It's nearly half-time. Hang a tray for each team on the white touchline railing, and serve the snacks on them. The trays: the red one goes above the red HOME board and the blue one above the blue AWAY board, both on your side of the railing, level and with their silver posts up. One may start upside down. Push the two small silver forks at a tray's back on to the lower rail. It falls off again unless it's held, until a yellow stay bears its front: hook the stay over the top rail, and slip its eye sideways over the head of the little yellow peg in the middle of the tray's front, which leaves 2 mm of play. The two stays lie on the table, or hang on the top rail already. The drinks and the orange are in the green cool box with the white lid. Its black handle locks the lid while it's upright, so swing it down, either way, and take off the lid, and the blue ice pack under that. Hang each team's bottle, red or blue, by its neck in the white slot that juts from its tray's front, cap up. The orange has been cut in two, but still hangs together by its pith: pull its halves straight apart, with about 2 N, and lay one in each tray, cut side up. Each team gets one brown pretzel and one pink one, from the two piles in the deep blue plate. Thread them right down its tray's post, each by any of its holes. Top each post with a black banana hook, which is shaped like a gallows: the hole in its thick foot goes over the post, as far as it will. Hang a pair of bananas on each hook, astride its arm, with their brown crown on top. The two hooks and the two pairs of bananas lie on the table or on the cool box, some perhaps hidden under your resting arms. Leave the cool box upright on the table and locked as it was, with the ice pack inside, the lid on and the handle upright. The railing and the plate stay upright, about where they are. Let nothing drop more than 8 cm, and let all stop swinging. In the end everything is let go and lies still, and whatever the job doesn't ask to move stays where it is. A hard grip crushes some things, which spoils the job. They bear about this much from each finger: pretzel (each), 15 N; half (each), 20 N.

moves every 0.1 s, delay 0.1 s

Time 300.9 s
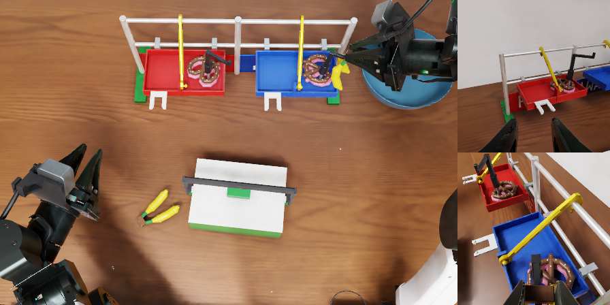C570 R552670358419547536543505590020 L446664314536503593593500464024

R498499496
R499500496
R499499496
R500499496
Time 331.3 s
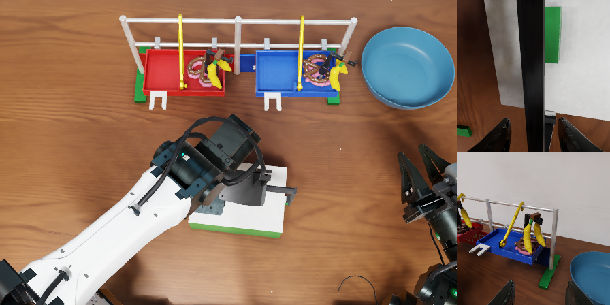C570 R570665312466505594594498534034 L493692307503596526487526404033

L498500502
L498500502
hold
hold
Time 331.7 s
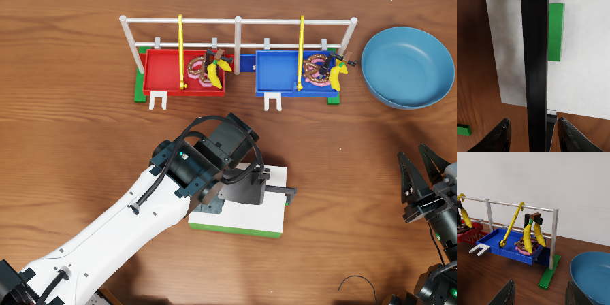C570 R570665312466505594594498534034 L492692308503596526488526404033

hold
L500500500500499499482
L500500500500499499482
L500500499500499500492
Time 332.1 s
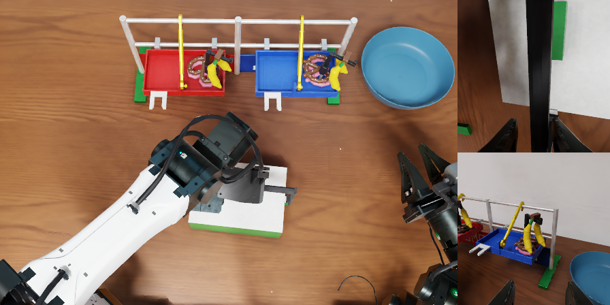C570 R570665312466505594594498534034 L492693308503596526488527404016

hold
hold
hold
L501500492
L501501484501500499500
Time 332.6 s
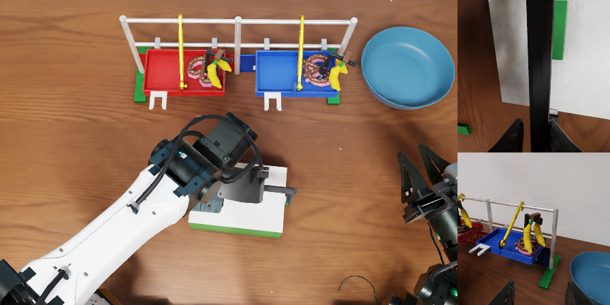C570 R570665312466505594594498534034 L492693308503596526489526404016

L499502478503501499500
L499501476505501498500
L499503477505500499500
L498505478505499499500
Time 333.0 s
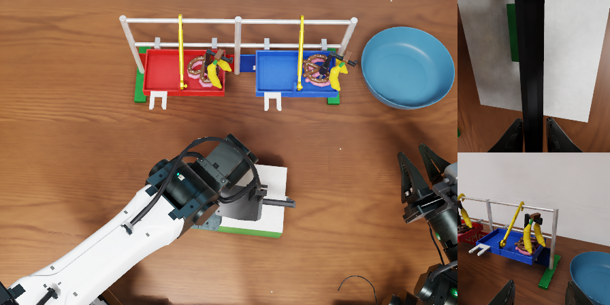C570 R570665312466505594594498534034 L491695301504596527488527404016

L498508481505498499500
L497510482506498499500
L498512484505498500500
L497513485505498500500
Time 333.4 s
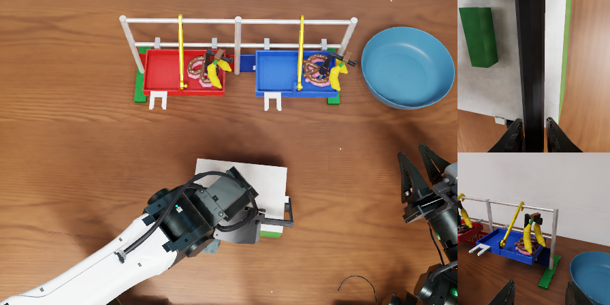C570 R570665312466505594594498534034 L491699293504595530487530405016

L498513489505498499500
L498512490505498499500
L498511493505498500500
L498510495505499500500
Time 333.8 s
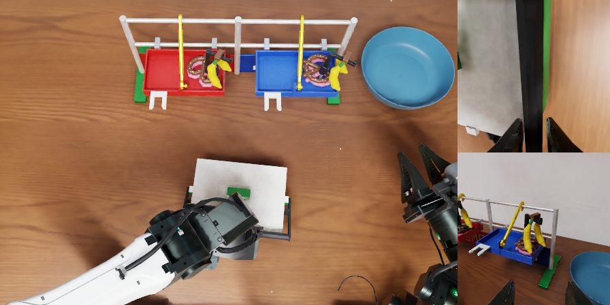C570 R570665312466505594594498534034 L490705289505594532488533406016

L499505498504499500500
L499504499504499500500
L500504500504499499500
L499504499503500499500
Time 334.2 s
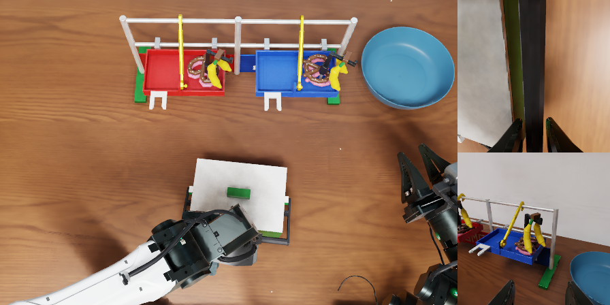C570 R570665312466505594594498534034 L490709287504594535489535407016

L499504500
L500504500
L501504500
L501504501
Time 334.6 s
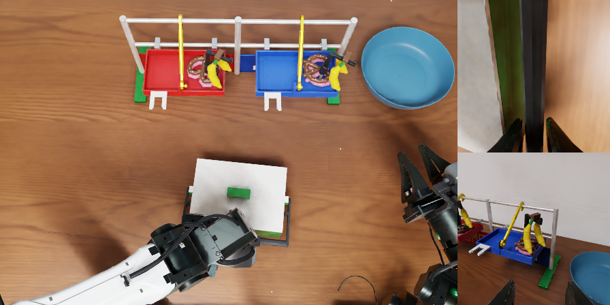C570 R570665312466505594594498534034 L489711287505593535490536407016

L501502501
hold
hold
hold
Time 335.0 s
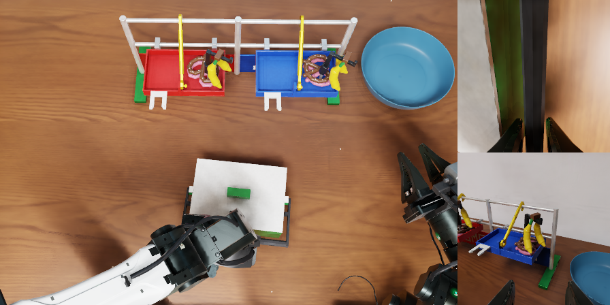C570 R570665312466505594594498534034 L490712287506593536490536407016

hold
hold
hold
hold
hold
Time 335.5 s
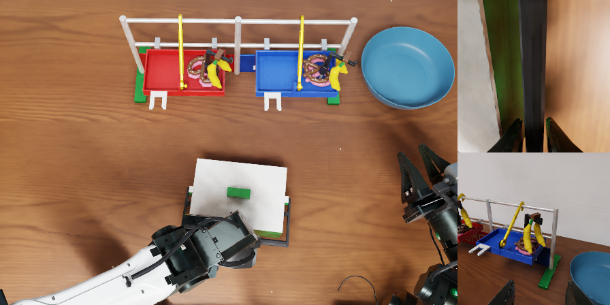C570 R570665312466505594594498534034 L490712287505593536489537408016

L503492499502500499500
L507484498502501497500
L507476497502500497500
L508469496501500496500
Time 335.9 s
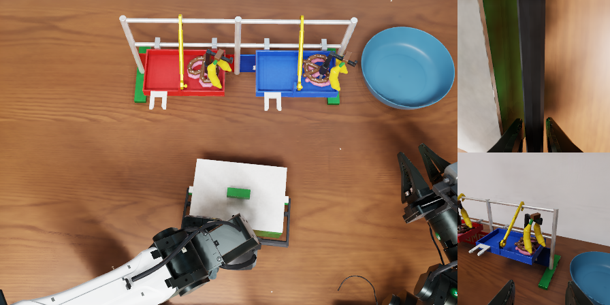C570 R570665312466505594594498534034 L489710286504593538488538408016

L513463503500498496500
L517460510499496496500
L524459518495496497500
L526462522491497499500
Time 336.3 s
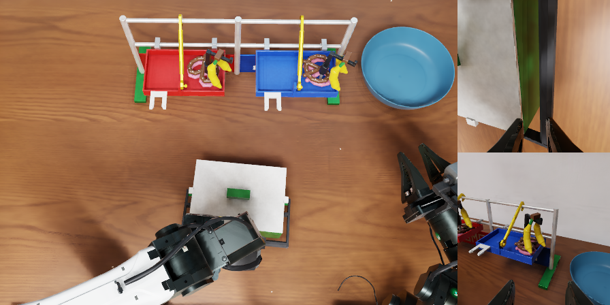C570 R570665312466505594594498534034 L492700287501593536489536407016

L528466527485499499500
L530468529481502499500
L528475528481504497500
L526482523484505495500
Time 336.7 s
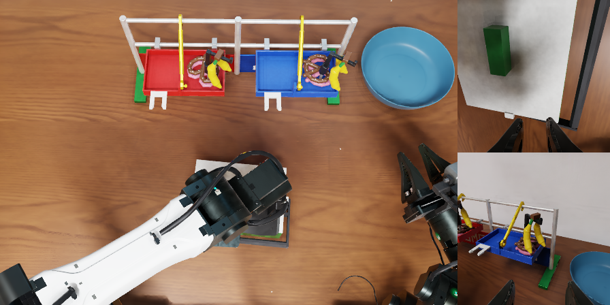C570 R570665312466505594594498534034 L499692297494598520492520402016

L520486517486505494500
L516488513489505494500
L513492511491504494500
L511496509493503494500
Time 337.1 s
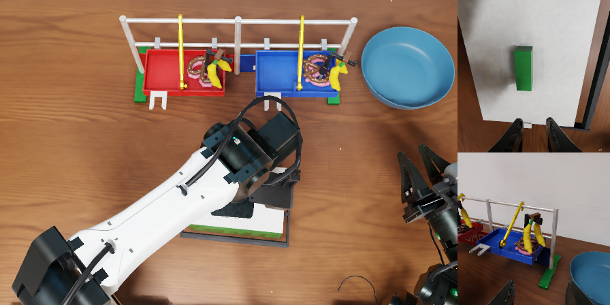C570 R570665312466505594594498534034 L502690302495599509490509401016

L510498508495502495500
L509498508495501495500
L509497509496501495500
L508497509496501495500
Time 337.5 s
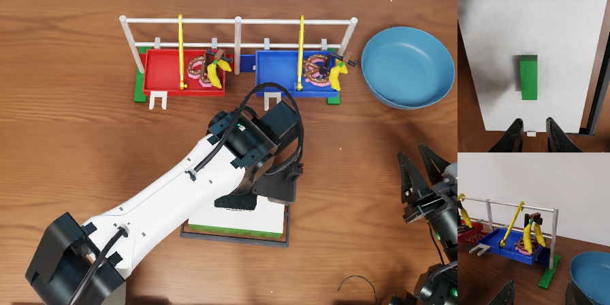C570 R570665312466505594594498534034 L503692304496600504490504401016

L508496508496501495500
L507495506497501495500
L506493505498501495500
L506492504499501495500
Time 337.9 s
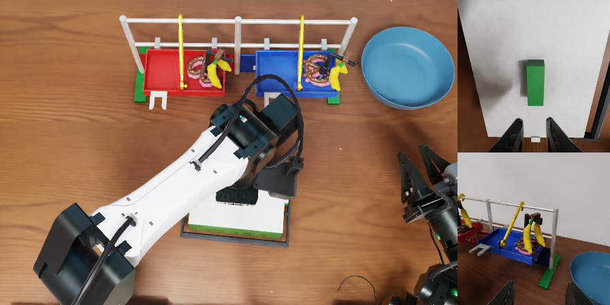C570 R570665312466505594594498534034 L504693305496600502490502401016

L505492504499501496500
L505492503499501496500
L505492504499501496500
L504494502499500497500
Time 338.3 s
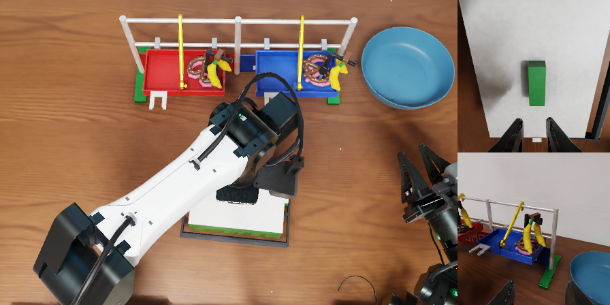C570 R570665312466505594594498534034 L505693306498600502489502401016

L503497501
hold
hold
hold
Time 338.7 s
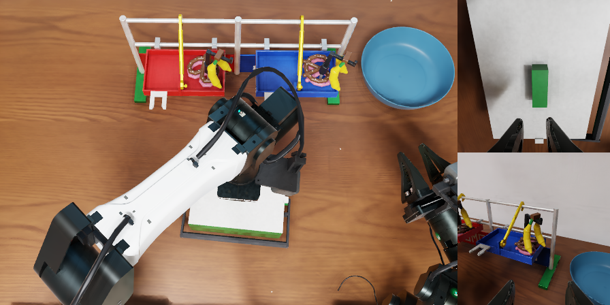C570 R570665312466505594594498534034 L506691306500600501489501401016

hold
hold
L500508498500500500528
L501515495499500500528
L500521494499500500513
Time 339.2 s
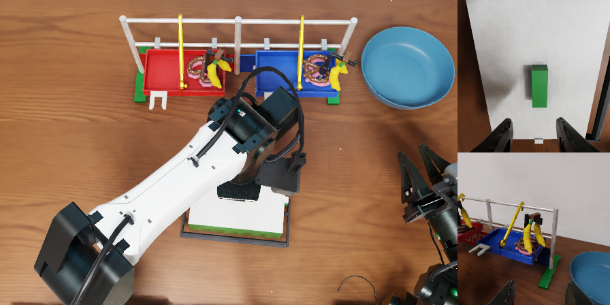C570 R570665312466505594594498534034 L506692306501600501489501401037

L497525492
L496525492498500502500
L496524492497500502500
L496521493497500502500
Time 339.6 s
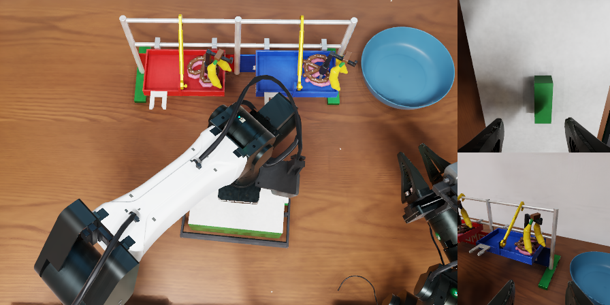C570 R570665312466505594594498534034 L506697307502600502489502401043

L496520493498500502500
L497518493
L496517492498500502500
L496517493498500502500
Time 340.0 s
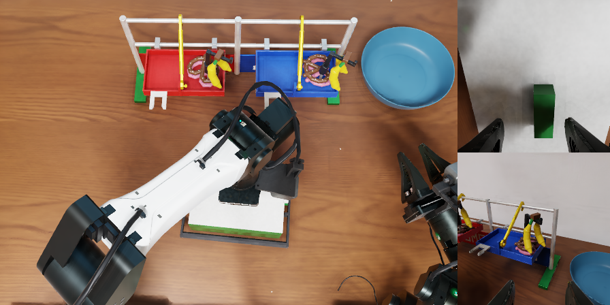C570 R570665312466505594594498534034 L507701307502600502489502401043

L496518493498500502500
L496517493498500502500
L495514492498500503500
L496511492498500502500
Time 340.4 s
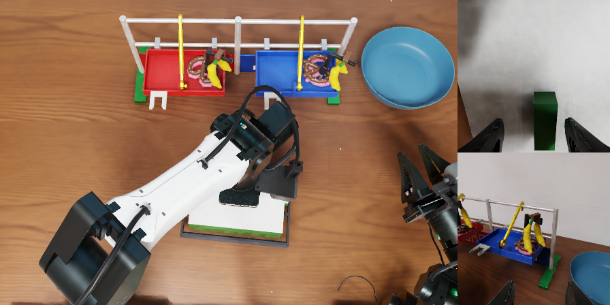C570 R570665312466505594594498534034 L507703307502600501489501401043

L496509493
L496509493
L496509493
L496509493
L497506495
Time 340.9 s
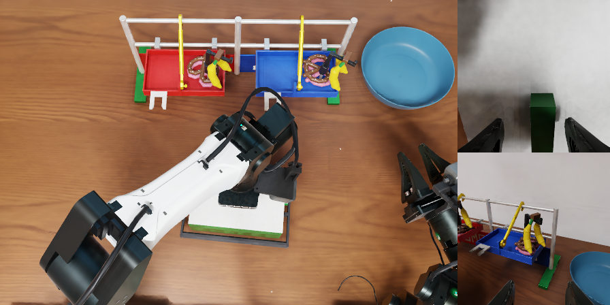C570 R570665312466505594594498534034 L506705306501600500489501401043

L499503497
L500501499
L500501499
hold
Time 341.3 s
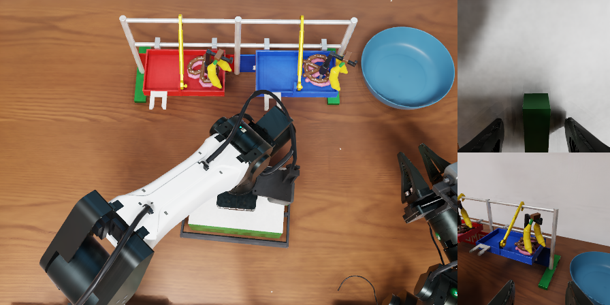C570 R570665312466505594594498534034 L505706305500600500490500401043

hold
L500500499500500500494
L500499500500500500494
L500499500500500500488
L501499500500500500488
L501499500500500500488
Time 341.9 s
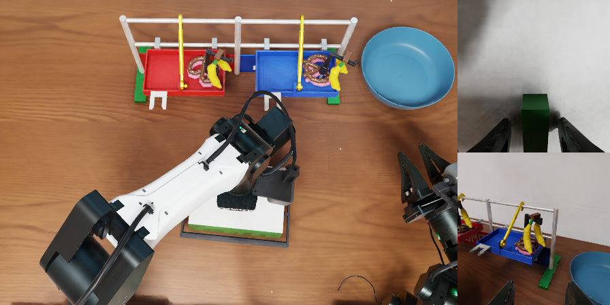C570 R570665312466505594594498534034 L505706305500600500490500401031

L501499500500500500488
L500499500500500500488
L500499500500500500490
L500499500500500500491
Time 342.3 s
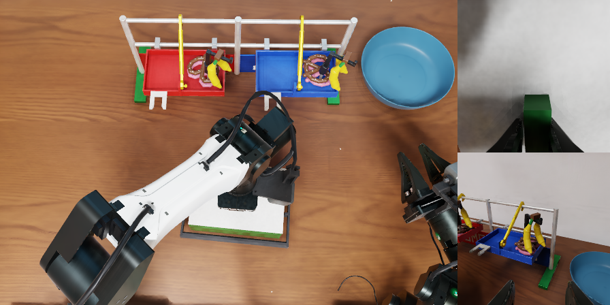C570 R570665312466505594594498534034 L505706305500600500490500401017

L500499500500500500494
L500499500500500500494
L501499501500500500504
hold
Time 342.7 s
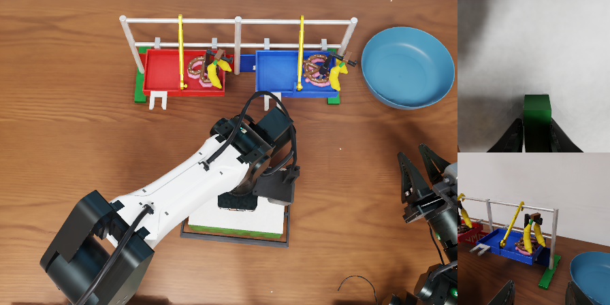C570 R570665312466505594594498534034 L505706305500600500490500401016

hold
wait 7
L502490504502500498500
L504480507503500497500
L503472508503499497500
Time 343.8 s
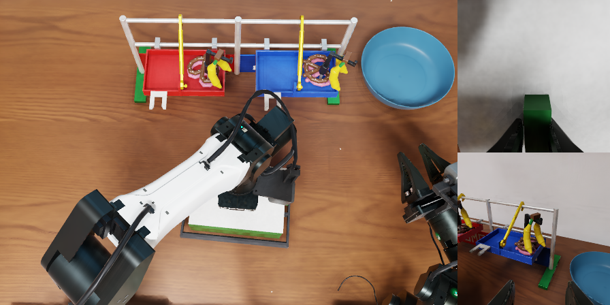C570 R570665312466505594594498534034 L505705305500600499490499401016

L502468507503499497500
L491472507502498498500
L482475508502497499500
L470478513503496498500
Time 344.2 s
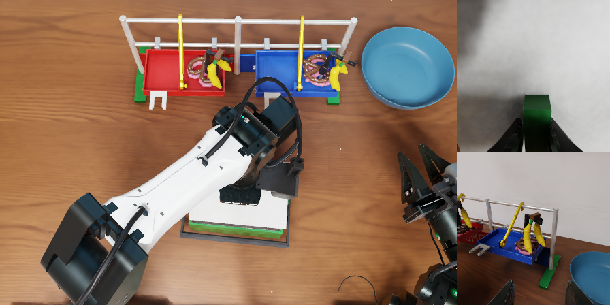C570 R570665312466505594594498534034 L505699306499600498491498400016

L463477518504495497500
L461478517504496497500
L458483512503498499500
L457487509503499499500
